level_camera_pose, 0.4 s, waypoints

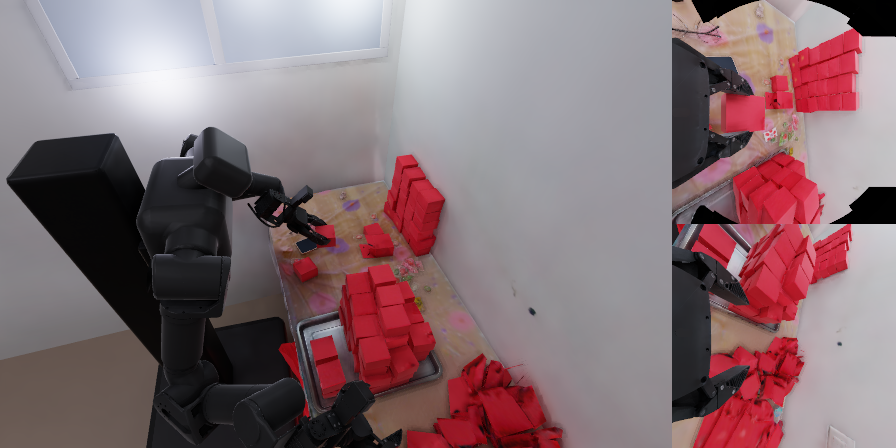R 119 852 260, 68 58 44, 55 -1 -84, 108. L -34 881 843, 75 66 7, 10 -1 -99, 62. Camera 1056, 0 70 71, 100 0 0
R530713315568558544555499416108 L492720461575566507510499401062

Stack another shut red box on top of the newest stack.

L488719443571564471462500407060
